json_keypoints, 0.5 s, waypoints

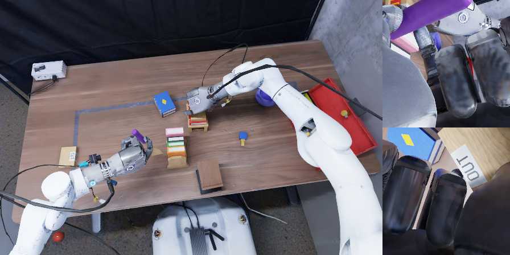R 646 -46 106, 46 -6 -88, -11 -99 1, 75, tips -63 -122 240, -60 -211 241, -25 -147 137, -3 -149 134, 15 -155 126. L 487 184 230, 93 -20 -30, -9 -94 34, 14, tips -66 156 224, -70 181 226, -35 153 129, -16 156 127, 5 164 120. Camera 117 77 1038, 43 -8 -90, -18 -98 0
{"right": {"points": [590.7, -39.4, 212.5, 651.5, 0.9, 106.0, 640.9, -93.6, 106.6], "thumb": [-63.2, -121.7, 240.0], "index": [-60.1, -211.5, 240.5], "middle": [-24.5, -146.6, 136.7], "ring": [-3.3, -148.8, 133.8], "little": [14.9, -154.9, 126.1]}, "left": {"points": [375.5, 207.8, 266.1, 485.9, 168.2, 235.9, 488.9, 199.7, 224.3], "thumb": [-66.4, 155.8, 223.8], "index": [-69.8, 181.2, 226.4], "middle": [-34.6, 152.9, 128.6], "ring": [-15.7, 155.6, 126.9], "little": [5.1, 163.9, 119.7]}}

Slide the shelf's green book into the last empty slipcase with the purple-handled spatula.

{"right": {"points": [589.4, -50.2, 246.7, 659.1, -16.9, 142.6, 636.7, -111.8, 143.0], "thumb": [-63.1, -121.9, 240.1], "index": [-60.0, -211.3, 240.5]}, "left": {"points": [375.6, 208.0, 266.2, 486.7, 174.8, 233.6, 488.5, 193.5, 226.7], "thumb": [-66.6, 155.5, 224.0], "index": [-69.4, 180.4, 226.2]}}
